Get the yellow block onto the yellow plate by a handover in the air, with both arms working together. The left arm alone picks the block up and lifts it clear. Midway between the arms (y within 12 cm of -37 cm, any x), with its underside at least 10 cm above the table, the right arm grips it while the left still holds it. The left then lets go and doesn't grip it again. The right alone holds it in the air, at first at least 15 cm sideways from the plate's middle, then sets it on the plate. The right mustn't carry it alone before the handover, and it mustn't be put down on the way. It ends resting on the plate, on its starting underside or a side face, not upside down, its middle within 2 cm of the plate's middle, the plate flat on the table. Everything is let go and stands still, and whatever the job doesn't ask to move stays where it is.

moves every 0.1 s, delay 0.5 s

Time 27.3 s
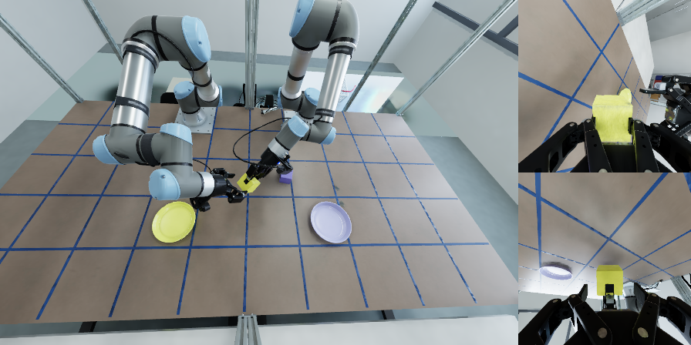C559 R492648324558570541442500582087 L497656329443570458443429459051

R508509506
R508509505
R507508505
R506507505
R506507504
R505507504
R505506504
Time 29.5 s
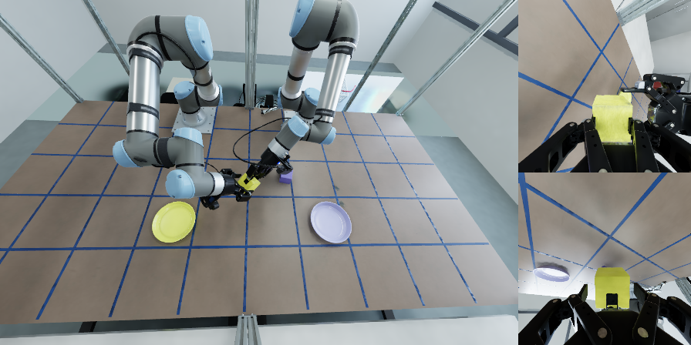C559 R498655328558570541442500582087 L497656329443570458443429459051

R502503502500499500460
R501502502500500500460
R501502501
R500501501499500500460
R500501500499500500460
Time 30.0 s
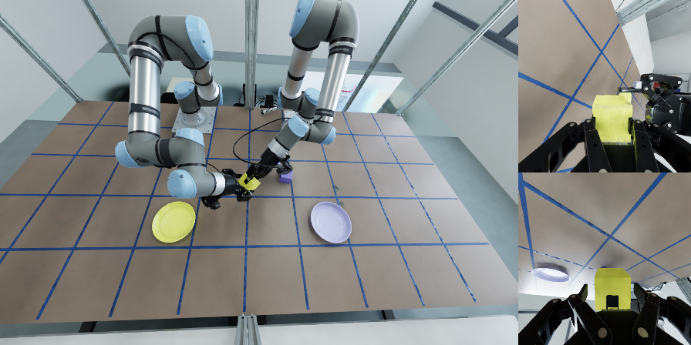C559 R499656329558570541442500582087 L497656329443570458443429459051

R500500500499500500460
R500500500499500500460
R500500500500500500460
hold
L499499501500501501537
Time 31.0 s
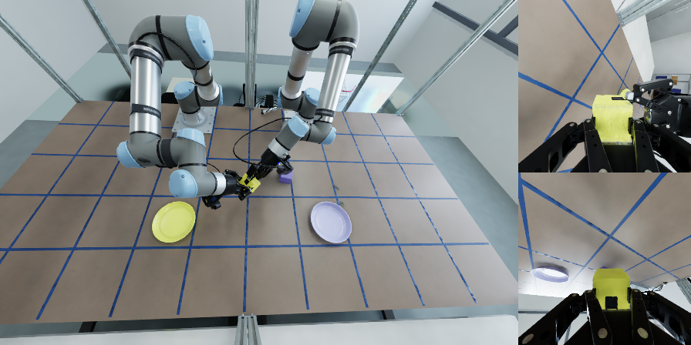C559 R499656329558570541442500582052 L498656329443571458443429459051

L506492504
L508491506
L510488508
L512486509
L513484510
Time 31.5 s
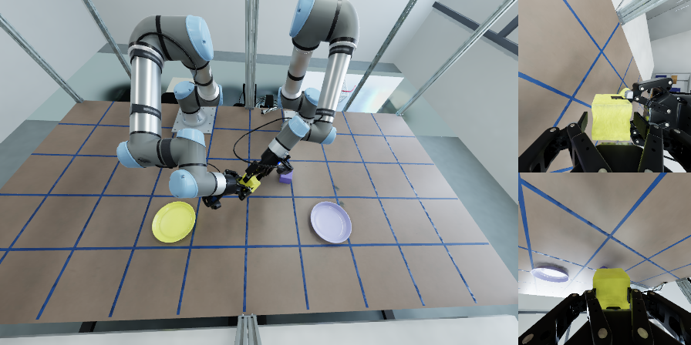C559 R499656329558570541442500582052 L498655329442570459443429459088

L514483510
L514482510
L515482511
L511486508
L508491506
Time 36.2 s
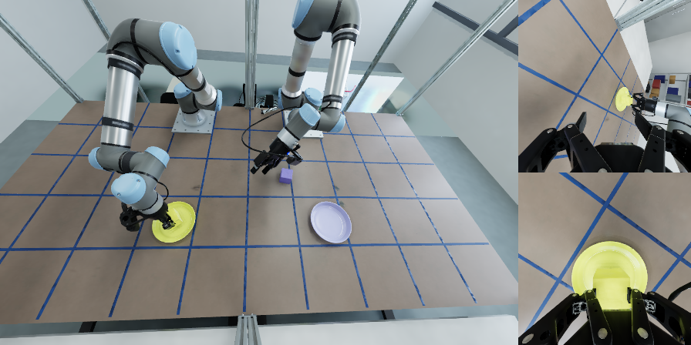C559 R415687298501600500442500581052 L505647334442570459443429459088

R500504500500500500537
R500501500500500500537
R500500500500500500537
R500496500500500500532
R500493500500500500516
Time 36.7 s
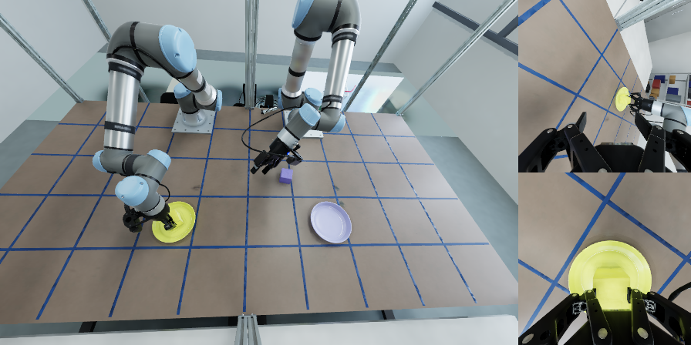C559 R415691298501600500442500581052 L505647334442570459443429459088

R500487500
R500482499
R500477499
R500474499
R500473499
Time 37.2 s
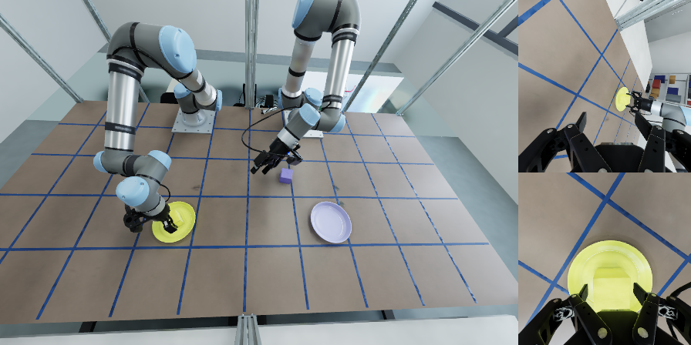C559 R415691298501600500442500581088 L505647334442570459443429459088

R500472499
R500478499
R500478499
R500478499
R500482500
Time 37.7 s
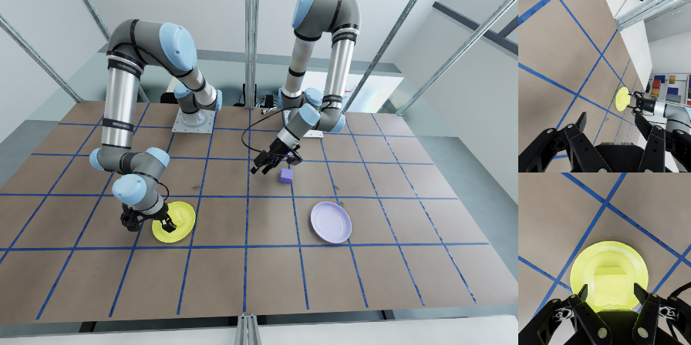C559 R415686298501600500442500581088 L505647334442570459443429459088

R500486500
R500490500
R500493499
R500495499
R500496499
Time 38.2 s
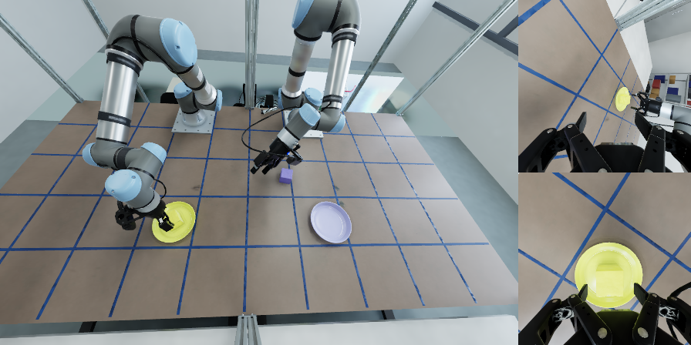C559 R415680298501600500442500581088 L505647334442570459443429459088

R500498499
hold
hold
hold
hold
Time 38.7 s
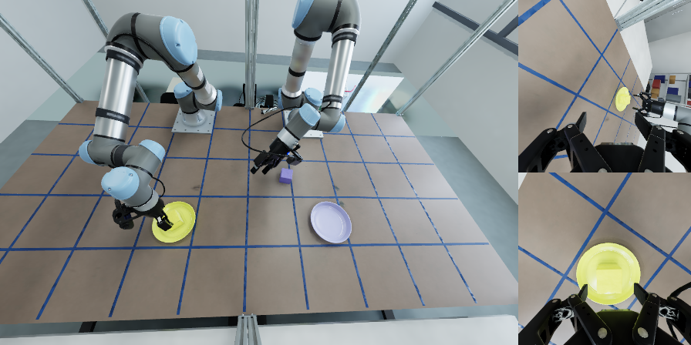C559 R415678298501600500442500581088 L505647334442570459443429459088

hold
hold
hold
hold
hold
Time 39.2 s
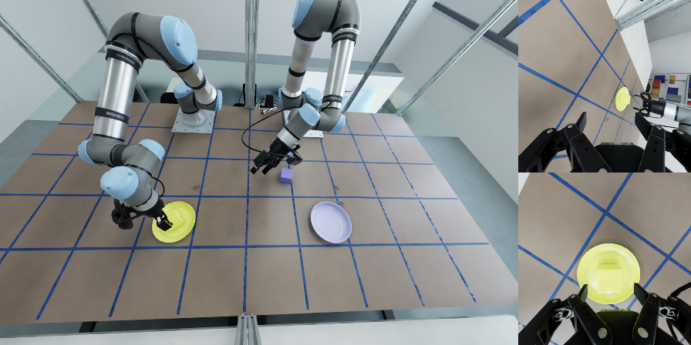C559 R415677298501600500442500581088 L505647334442570459443429459088

hold
hold
hold
hold
hold
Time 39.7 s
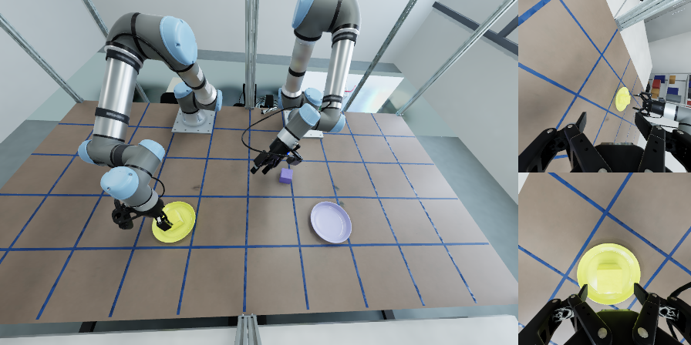C559 R415677298501600500442500581088 L505647334442570459443429459088

done
